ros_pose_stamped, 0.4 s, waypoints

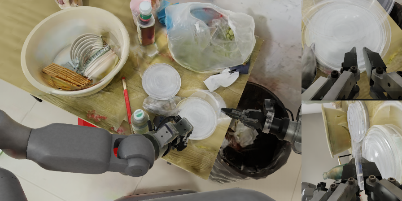R 357 -243 97, 48 84 -24, -11 -21 -97, 10. L 317 -132 55, 35 -61 -71, -87 -49 0, 12. Camera 108 23 962, 34 -4 -94, -11 -99 0
right_pose: {position: {x: 0.3566, y: -0.2428, z: 0.0971}, orientation: {x: -0.761, y: 0.199, z: -0.160, w: 0.596}}
right_gripper: {position: 0.0100}
left_pose: {position: {x: 0.3173, y: -0.1316, z: 0.0554}, orientation: {x: 0.799, y: -0.466, z: 0.329, w: 0.192}}
left_gripper: {position: 0.0120}

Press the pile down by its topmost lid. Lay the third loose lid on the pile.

right_pose: {position: {x: 0.3482, y: -0.2349, z: 0.0929}, orientation: {x: -0.759, y: 0.202, z: -0.163, w: 0.597}}
right_gripper: {position: 0.0000}
left_pose: {position: {x: 0.3047, y: -0.1088, z: 0.0769}, orientation: {x: 0.790, y: -0.463, z: 0.346, w: 0.203}}
left_gripper: {position: 0.0119}
